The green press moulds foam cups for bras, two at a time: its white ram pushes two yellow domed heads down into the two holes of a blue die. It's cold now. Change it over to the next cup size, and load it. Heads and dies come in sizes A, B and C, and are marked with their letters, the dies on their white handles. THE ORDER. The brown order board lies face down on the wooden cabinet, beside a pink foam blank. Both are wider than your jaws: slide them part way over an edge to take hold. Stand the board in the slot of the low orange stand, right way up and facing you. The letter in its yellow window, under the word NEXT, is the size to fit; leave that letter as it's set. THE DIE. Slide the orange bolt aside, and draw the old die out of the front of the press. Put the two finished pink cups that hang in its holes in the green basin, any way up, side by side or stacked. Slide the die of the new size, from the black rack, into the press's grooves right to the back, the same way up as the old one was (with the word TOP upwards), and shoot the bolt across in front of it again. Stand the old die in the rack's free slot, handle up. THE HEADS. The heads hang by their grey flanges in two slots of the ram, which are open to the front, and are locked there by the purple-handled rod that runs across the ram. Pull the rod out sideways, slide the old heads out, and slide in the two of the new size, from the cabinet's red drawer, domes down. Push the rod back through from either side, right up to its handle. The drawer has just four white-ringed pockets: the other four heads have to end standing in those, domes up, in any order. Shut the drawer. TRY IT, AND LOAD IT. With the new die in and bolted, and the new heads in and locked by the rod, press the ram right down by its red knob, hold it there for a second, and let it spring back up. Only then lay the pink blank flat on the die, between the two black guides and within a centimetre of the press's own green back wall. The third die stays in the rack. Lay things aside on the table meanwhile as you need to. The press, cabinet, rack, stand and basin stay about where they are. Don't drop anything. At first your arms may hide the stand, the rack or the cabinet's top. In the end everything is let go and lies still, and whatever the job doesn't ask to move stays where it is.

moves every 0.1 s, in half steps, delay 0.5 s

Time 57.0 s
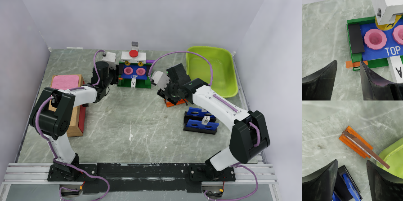C559 R532701379471579554551465579049 L462709415517540590598501481040

R470452512542554550500 L503474514510500497500
R472452511542556550500 L503474514508500498500
R474450510541556553500 L503476514508500498500
R474448510541556553500 L503476514508500498500
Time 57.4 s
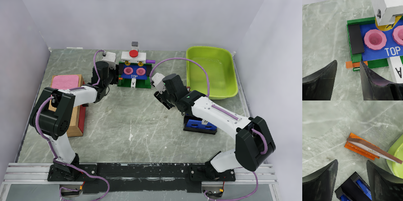C559 R529703376474569568570465562049 L462709415517539590598501481040

R475454509540556551500 L503476514508500498500
R483460511532544542500 L503476514508500498500
R487468510528540537500 L503476514508500498500
R490472508527538536500 L504478511508500498500
